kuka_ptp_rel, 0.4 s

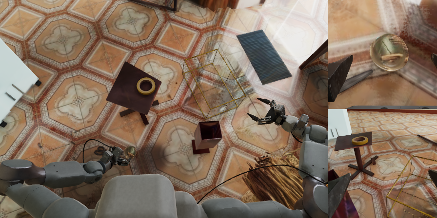R joints -44 14 -5 53 75 18 -76, 498 -502 462, 62 74 -25, 77 -64 1, 101. L joints 5 -33 95 -101 -70 -4 -21, 364 166 117, 48 -39 -78, -63 -78 1, 99. Camera 40 -46 1511, 40 -2 -92, -3 -100 1

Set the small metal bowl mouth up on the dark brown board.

L: PTP_REL {A1 0.82, A2 -0.56, A3 0.39, A4 0.85, A5 0.77, A6 -0.62, A7 -0.26}
L: GRIP(101.0)
